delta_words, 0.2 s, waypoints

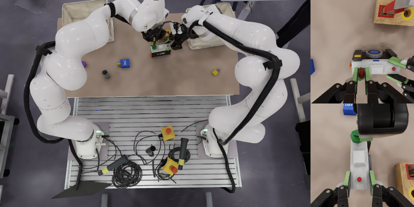R 71 990 659, -69 71 -14, -19 0 98, 39. L -10 948 656, 0 100 2, 98 0 20, 12. Camera 1069, -1 96 28, 100 1 0

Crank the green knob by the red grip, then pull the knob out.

R right 0 tipaway 0 close 39 L up 2 away 2 tipaway 0 open 22
